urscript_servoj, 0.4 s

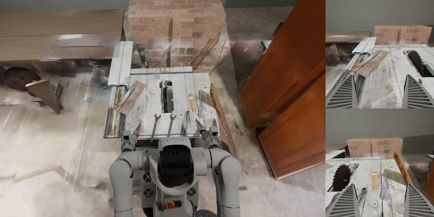R joints -127 3 8 -162 6 -16 6, 342 -258 181, 94 1 -35, 0 -100 -2, 119. L joints 128 -4 -9 -163 -5 17 -6, 330 270 170, 92 2 -39, 2 -100 0, 119. Camera -173 48 1292, 49 0 -87, -3 -100 -1
servoj([-2.2170, 0.0592, 0.1379, -2.8332, 0.1102, -0.2803, 0.0977]) # right
rq_move(2) # right
servoj([2.2422, -0.0747, -0.1560, -2.8407, -0.0904, 0.3009, -0.1056]) # left
rq_move(2) # left

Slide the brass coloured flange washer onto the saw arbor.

servoj([-2.1248, 0.0526, 0.2082, -2.6570, 0.1440, -0.1694, 0.1506]) # right
rq_move(64) # right
